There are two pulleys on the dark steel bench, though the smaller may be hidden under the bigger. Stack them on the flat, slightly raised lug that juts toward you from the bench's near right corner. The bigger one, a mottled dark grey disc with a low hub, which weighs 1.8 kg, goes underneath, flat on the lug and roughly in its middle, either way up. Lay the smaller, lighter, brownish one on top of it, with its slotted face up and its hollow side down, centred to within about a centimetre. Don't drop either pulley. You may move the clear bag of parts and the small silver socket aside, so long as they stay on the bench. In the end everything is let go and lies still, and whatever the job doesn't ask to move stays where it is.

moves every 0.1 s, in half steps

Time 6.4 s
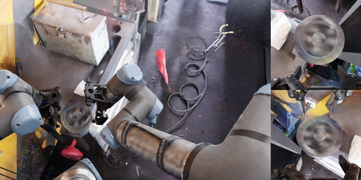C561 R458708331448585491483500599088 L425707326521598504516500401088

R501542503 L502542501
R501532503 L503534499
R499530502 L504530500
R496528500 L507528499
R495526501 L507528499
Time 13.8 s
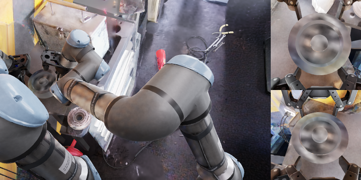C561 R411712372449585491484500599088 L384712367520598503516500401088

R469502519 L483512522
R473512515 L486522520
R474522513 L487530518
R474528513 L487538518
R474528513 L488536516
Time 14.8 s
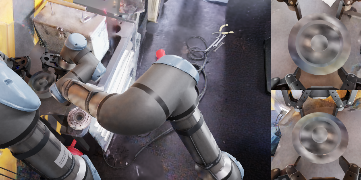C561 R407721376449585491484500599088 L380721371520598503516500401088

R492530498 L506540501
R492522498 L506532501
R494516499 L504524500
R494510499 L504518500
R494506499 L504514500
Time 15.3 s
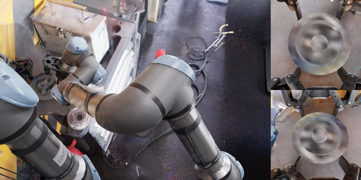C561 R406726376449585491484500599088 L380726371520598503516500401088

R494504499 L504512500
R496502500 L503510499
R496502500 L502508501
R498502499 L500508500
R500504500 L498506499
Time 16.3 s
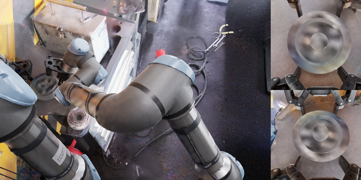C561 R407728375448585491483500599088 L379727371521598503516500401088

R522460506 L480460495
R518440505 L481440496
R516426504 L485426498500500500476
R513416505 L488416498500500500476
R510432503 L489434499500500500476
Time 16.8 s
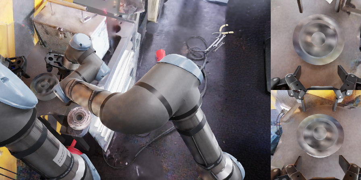C561 R410721376448585491483500599088 L377720370521598503516500401088

R505450503 L492452498
R502468504 L494472499500498500484
R502480504 L497484498
R502488504 L498490499
R502490504 L498494499
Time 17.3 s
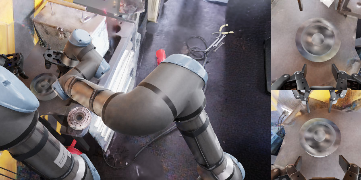C561 R411716376448585491483500599088 L376715370521598503516500401064

R501492503 L498496499
R501494503
hold
hold
hold
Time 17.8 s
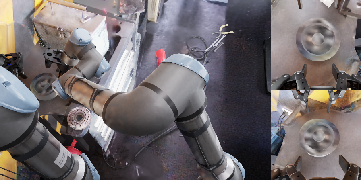C561 R411715376448585491483500599088 L376714370521598503517500401064

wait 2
R503502499
R512498502500504504500
R529492505499508511500
R550486505499514518500
R573476505500520525500
R594466501498524531500
R616458495500526537500
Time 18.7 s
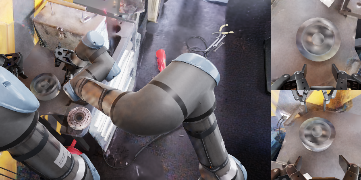C561 R419712377439579495491499600088 L376714370521598503517500401064

R633448484500528541500
R649440472500528544500
R661434456499528546500
R669428442499526546500
R671426427502524545500
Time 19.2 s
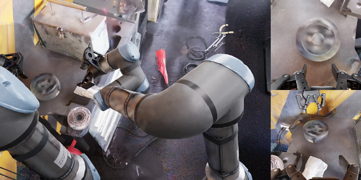C561 R441703373423563505506499600088 L376714370521598503517500401064

R668424416503522543500
R659426407503520539500
R644432405503516536500
R626440408504512530500
R601450420502510524500
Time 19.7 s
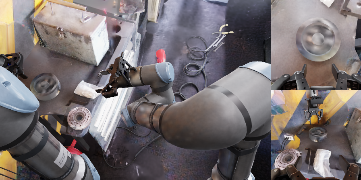C561 R464692360413547514516500599088 L376714370521598503517500401064

R575464437502506517500
R549476459500504512500
R528486475501502507500
R514494487
R507498492
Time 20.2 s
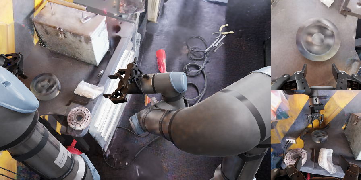C561 R471689354410541516518500598088 L376714370521598503517500401064

R504500498
hold
hold
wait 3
L519496495499502502500
L570486478499506506500
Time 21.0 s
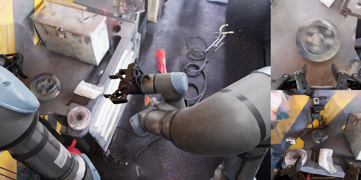C561 R472688354410540516518500598088 L377714370521598503516499401064

L643476448496510511500
L717468410496514516500
L690474417497512514500
L725478380496516519500
L742490341497518521500
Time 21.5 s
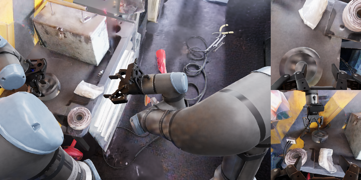C561 R472689354410541516518500598088 L400711361515599500511498401064

L695496365499514518500
L700508335501516519500
L682520323502516520500
L637520357503512515500
L619526360504512514500
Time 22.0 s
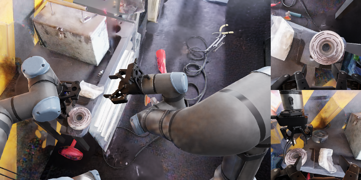C561 R472689354410541516518500598088 L433711335504600499502498400064

L587524388503508511500
L559518421502506508500
L535512451501504505500
L518506473
L507504488
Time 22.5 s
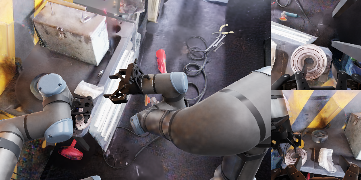C561 R472689354410541516518500598088 L442714324500600499499499400064

L503502495
hold
hold
hold
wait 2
L497510501500500500490
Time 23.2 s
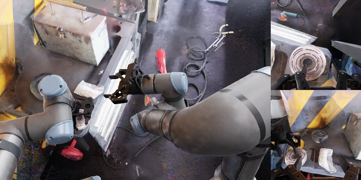C561 R472689354410541516518500598088 L442714323500600500499500400064

L496518500500500500490
L496530500500500500490
L496540500
L498546499500500500495
L498548499
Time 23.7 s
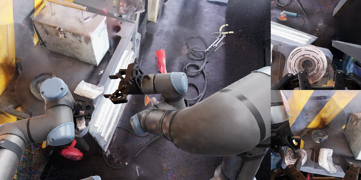C561 R472689354410541516518500598088 L441719323500600500499500400054

L498550499
L498542499
L498532499
L498524499
L498514499498500499460
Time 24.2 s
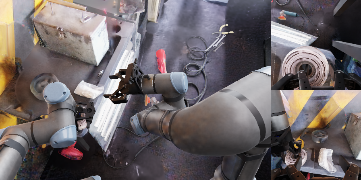C561 R472689354410541516518500598088 L441724323500600500499500400054

L498508499498500499460
L500502500498500499460
L500498500
L500468500500498500460
L501434498500498500460
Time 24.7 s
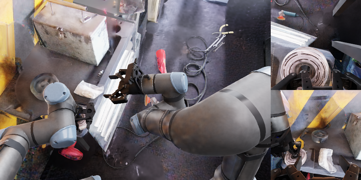C561 R472689354410541516518500598088 L442724322500600499499499400043

L499406502500498500460
L499388502502500501460
L499410502
L499436502
L500462500
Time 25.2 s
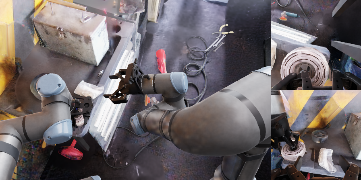C561 R472689354410541516518500598088 L441711323500600500499500400043

L499478502
L501488503
L501494503
hold
hold
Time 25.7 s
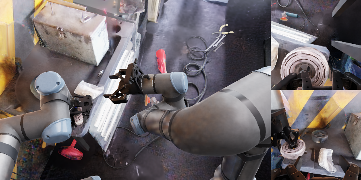C561 R472689354410541516518500598088 L442709323500600500499500400043

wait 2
L490500513
L463496548
L421492598
L370492651
L319502692
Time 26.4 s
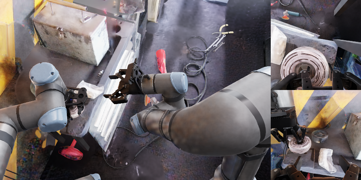C561 R472689354410541516518500598088 L434708333500600500499500400043

L345506658
L317520663
L306536654
L301544642
L328544616
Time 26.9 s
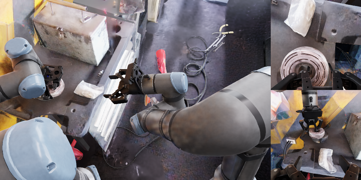C561 R472689354410541516518500598088 L410710356500600500499500400043

L378534578
L424522544
L459512523
L479506509
L489502503
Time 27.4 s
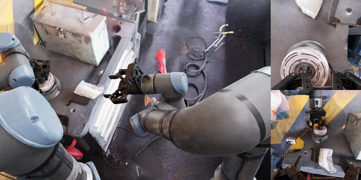C561 R472689354410541516518500598088 L395714365500600500499500400043

L495502501
hold
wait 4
L500502500
L498506499
L498508499
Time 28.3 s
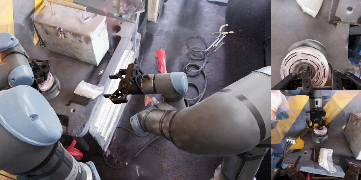C561 R472689354410541516518500598088 L394715366500600500499500400043

L498510499
L499512497
L499512497
L499512497
L501510498
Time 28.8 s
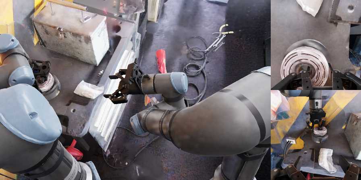C561 R472689354410541516518500598088 L394716366500600500499500400043

L501508498498500499514
L501506498498500499509
L501504498498500499509
L501502498500500500509
L500502500500500500509
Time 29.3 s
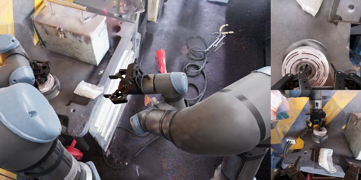C561 R472689354410541516518500598088 L394717366500600500499500400054

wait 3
L501496498
L501486498
L501486498
L500486500
L499488502
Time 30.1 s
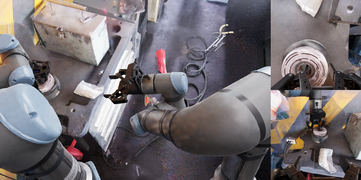C561 R472689354410541516518500598088 L394716365500600500499500400052

L499490502
L499492502
L499494502
L499494502
hold
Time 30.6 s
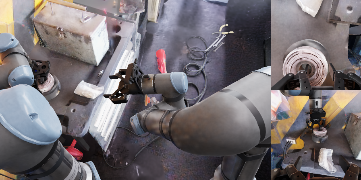C561 R472689354410541516518500598088 L394715365500600500499500400052

hold
hold
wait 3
L500474500
L500446500
L500428500
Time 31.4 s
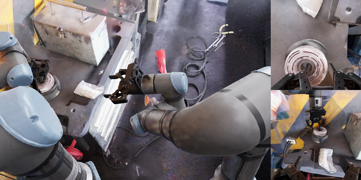C561 R472689354410541516518500598088 L394712365500600500499500400052

L500418500
L500436500
L500456500
L500474500
L500486500
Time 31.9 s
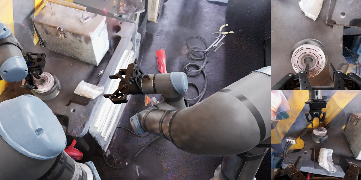C561 R472689354410541516518500598088 L394704366500600500499500400052

L500494500
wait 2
L500506500
L500506500
L500506500
L501506498
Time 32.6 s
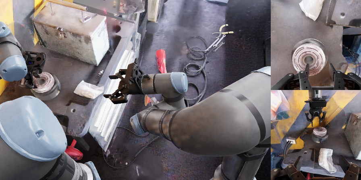C561 R472689354410541516518500598088 L394703366500600500499500400052

L501504498
hold
hold
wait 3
L464506519499500490500
L395524551498500476500
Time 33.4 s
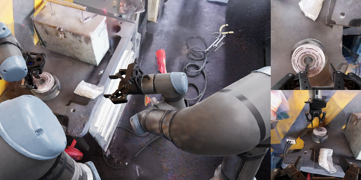C561 R472689354410541516518500598088 L393704366501600500499500400052

L358534564500500468500
L372530556500500472500
L407522539502500480500
L444514521501500489500
L471506511
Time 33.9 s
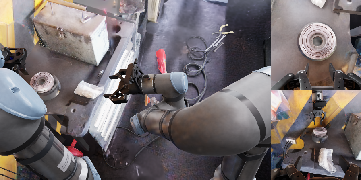C561 R472689354410541516518500598088 L377707373513599499499500400052

L485502505
L494500503
hold
hold
hold
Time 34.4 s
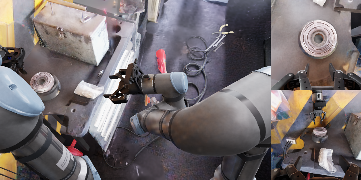C561 R472689354410541516518500598088 L376708374514599500499500400052

hold
R494502503
R476510518499500495500
R449520538497498489500
R415534560495496481500
R380548577493494473500
R351558588491492467500
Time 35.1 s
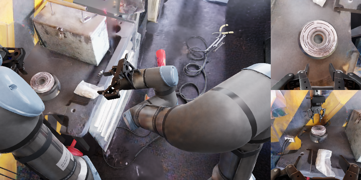C561 R463692360413547515517501599088 L376708373514599500499500400052

R325564589492490461500
R307568584493488457500
R299568570494484453500
R299564554495482451500
R306558537497482452500
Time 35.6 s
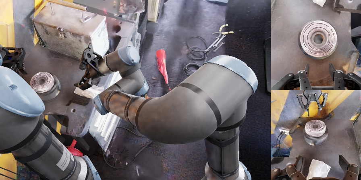C561 R434702372425565507511501599088 L376708374514599500499500400052

R321552520498482455500
R345542506500484459500
R373534497501486466500
R407524493500488475500
R441516494500492484500
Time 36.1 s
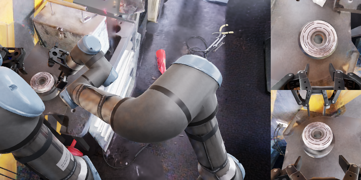C561 R412707374439579502503500600088 L376708374514599500499500400052

R467510497500494491500
R482508499500498496500
R491506500
R496504500
R498504499
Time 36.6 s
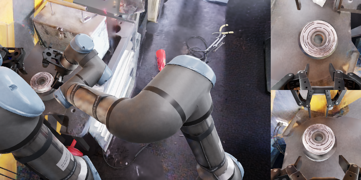C561 R409708373441581501501500600088 L376708374514599500499500400052

hold
hold
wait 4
R502512501 L502514501500500500536
R503522502 L502524501500500500536
R503528502 L503532502500500500536
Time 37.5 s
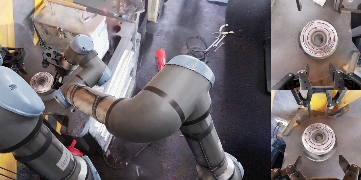C561 R409709373441581501501500600088 L376708374514599500499500400056

R503538502 L504540500500500500536
R503542502 L504544500500500500529
R502546501 L503546499500500500514
R502548501 L503550499
R502546501 L503548499
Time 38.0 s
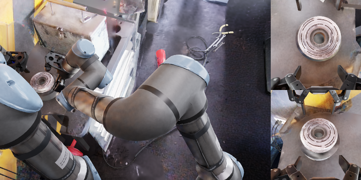C561 R409716374441581501501500600088 L376715374514599500499500400088

R502546501 L503548499
R502548501 L503548499
R502548501 L503548499
R502546501 L503548499
R502538501 L503540499
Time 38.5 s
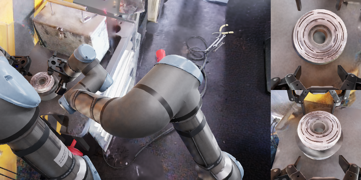C561 R409723374441581501501500600088 L376722374514599500499500400088

R498534499 L506536501
R496532500 L509534500
R493530501 L511532501
R493526501 L509526500
R491520500 L512522500
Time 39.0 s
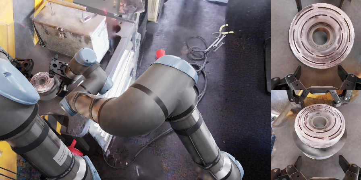C561 R409727374441581501501500600088 L377726374514599500499500400088

R488514500 L514516499
R486506501 L514512499
R486502501 L516508500
R486496501 L514504499
R488492500 L513502501
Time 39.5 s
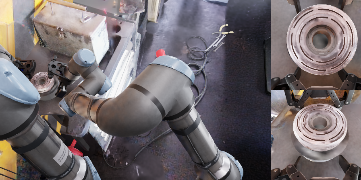C561 R407729374441581501501500600088 L378728374514599500499500400088

R491490500 L512500500
R491488500 L511500501
R494486499 L509496500
R494482499 L508494502
R494480499 L506490501
